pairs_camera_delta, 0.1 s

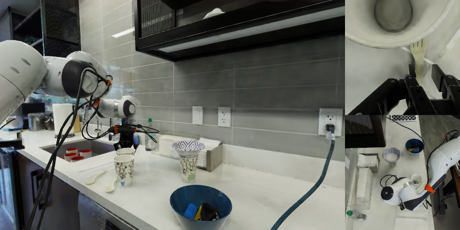R -256 244 910, -3 99 -11, -99 -2 12, 31. Camera 359, -1 -100 -9

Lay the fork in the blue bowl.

position x=+2 y=+0 z=-1 rotation rx=-0.3 ry=+0.1 rz=-0.9 grip=-1
